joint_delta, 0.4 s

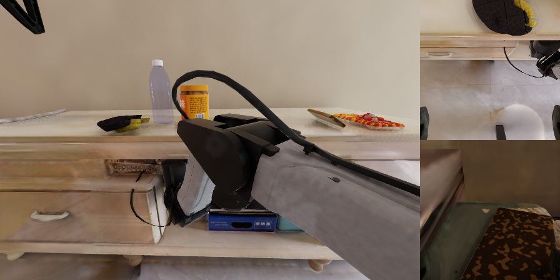R joints 38 172 106 57 37 5, 568 101 -191, 99 2 -11, 2 -100 0, 96. L joints 13 76 98 -84 5 12, 269 266 188, 47 2 -88, 1 -100 -2, 98. Camera 54 -6 105, 95 3 -32, 3 -100 -2

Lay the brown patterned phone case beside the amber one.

R510511546426648542501
